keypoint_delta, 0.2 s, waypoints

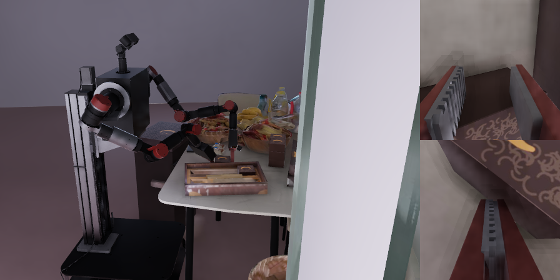R 11 836 1939, 46 80 39, 64 0 -77, 0. L 123 829 1949, -3 89 -45, -1 -45 -89, 28. Camera 870, 0 34 94, 100 0 0

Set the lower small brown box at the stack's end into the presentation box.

R499499500504499500504498499 L501499499496502505495498497
